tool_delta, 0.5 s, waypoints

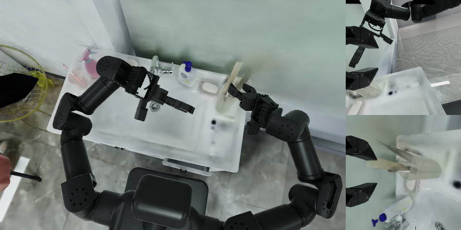R 294 934 385, -14 67 73, -99 -16 -4, 56. L 62 843 247, 84 49 -23, -40 85 35, 48. Camera 1158, 0 97 26, 100 0 0

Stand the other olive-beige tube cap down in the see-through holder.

done
